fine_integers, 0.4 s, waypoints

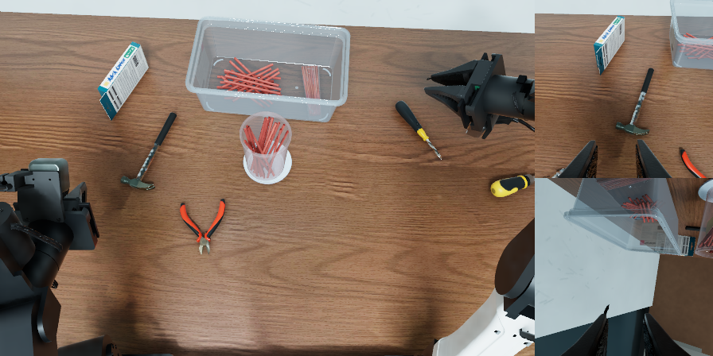R 453 -258 230, 48 74 -47, -87 46 -17, 23. L 247 287 233, 88 3 -48, 3 -100 0, 23. Camera 1 -2 858, 40 1 -91, 4 -100 0
45299,-25812,23022,-11743,17429,4881,2324,24679,28690,23260,-26861,-457,-15927,2326

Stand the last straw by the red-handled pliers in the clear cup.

45304,-27080,24355,-11453,17317,4405,2428,24686,28692,23270,-26867,-455,-15922,2408
